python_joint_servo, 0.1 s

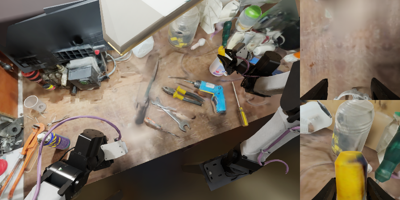R joints -39 114 48 51 -54 -31, 434 -490 157, 95 27 -15, 30 -90 32, 32. L joints -41 77 38 -25 -1 52, 226 121 85, 35 -27 -90, -93 -1 -36, 48. Camera 97 -9 700, 39 -14 -91, -34 -94 0
right.servo_j([-0.684, 1.981, 0.844, 0.884, -0.944, -0.535])
right.gripper.move(0.032)
left.servo_j([-0.709, 1.350, 0.659, -0.432, -0.024, 0.909])
left.gripper.move(0.048)

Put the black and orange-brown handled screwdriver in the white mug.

right.gripper.move(0.000)
left.servo_j([-0.709, 1.354, 0.661, -0.433, -0.024, 0.911])
